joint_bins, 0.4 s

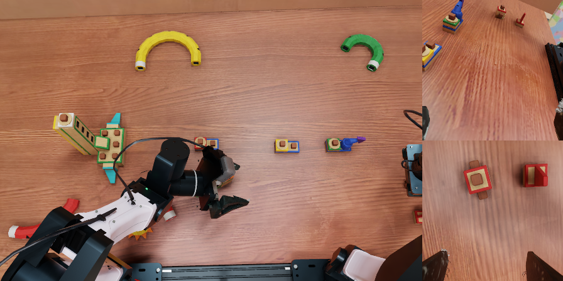R joints -33 82 59 -61 11 61, 197 -420 130, -1 -23 -97, -100 9 -1, 58. L joints -33 87 23 29 51 8, 197 -32 116, 2 -94 -35, -94 -14 31, 92. Camera 19 24 908, 34 1 -94, -2 -100 -1

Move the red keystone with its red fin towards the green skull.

80 145 142 122 111 82 162 128 128 128 128 128 128 255
